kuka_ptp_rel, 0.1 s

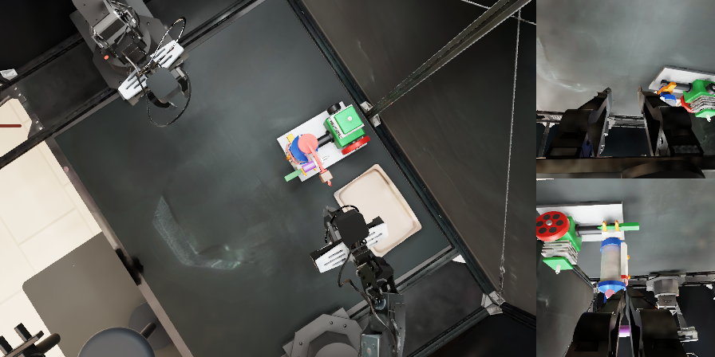R joints -39 -23 33 36 44 -52, 171 -128 240, 5 73 -68, -100 9 2, 0. L joints 5 -51 52 6 56 -5, 39 246 200, 10 -58 -81, 98 18 0, 27. Camera 92 -31 1059, 2 3 -100, 84 -55 0

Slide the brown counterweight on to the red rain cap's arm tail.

R: PTP_REL {A1 4.53, A2 -3.76, A3 2.61, A4 -5.34, A5 1.21, A6 7.79}
R: GRIP(41.1)
L: GRIP(28.0)
